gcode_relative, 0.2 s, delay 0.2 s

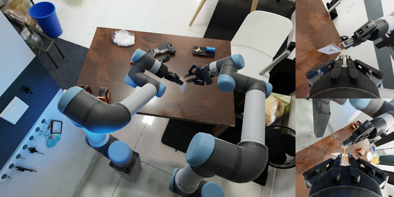R 520 63 250, -13 67 -73, 41 71 57, 22. L 478 102 242, 8 -87 -48, -32 -48 82, 11. Camera -133 31 1195, 41 18 -89, 40 -91 0

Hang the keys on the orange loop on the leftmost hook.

T1 G91 G1 X24.0 Y-32.9 Z6.9 A-2.1 B0.6 C-0.4 S32.0
T2 G91 G1 X-11.7 Y4.8 Z8.8 A0.8 B-1.9 C-1.8 S0.0
